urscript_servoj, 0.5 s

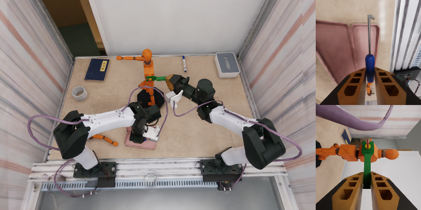R joints 27 77 38 40 -24 -90, 336 -52 281, 61 79 0, -1 0 100, 14. L joints -58 92 62 -64 0 40, 134 91 80, -5 6 -100, -99 13 6, 15. Camera -171 4 939, 50 -1 -87, -2 -100 0
servoj([0.4797, 1.3442, 0.6618, 0.6918, -0.4266, -1.5775]) # right
rq_move(218) # right
servoj([-1.0062, 1.6066, 1.0805, -1.1208, 0.0084, 0.6947]) # left
rq_move(214) # left

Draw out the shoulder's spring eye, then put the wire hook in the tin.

servoj([0.4740, 1.3428, 0.6614, 0.6893, -0.4271, -1.5771]) # right
rq_move(255) # right
servoj([-1.0240, 1.6590, 1.0642, -1.1571, -0.0027, 0.7252]) # left
rq_move(255) # left
